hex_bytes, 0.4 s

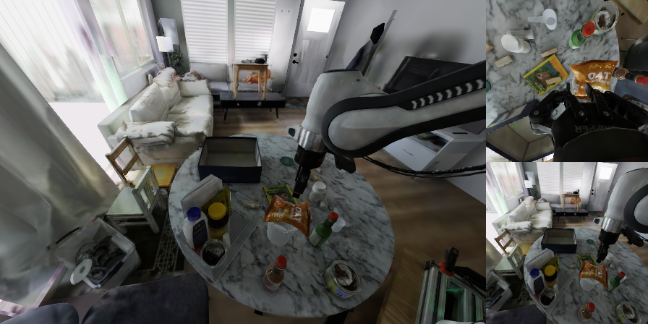R 199 394 351, -1 100 -8, -40 -8 -91, 42. Camera 601, 3 63 78, 100 -5 0

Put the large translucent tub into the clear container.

7FF7FF7FB7FD806802872
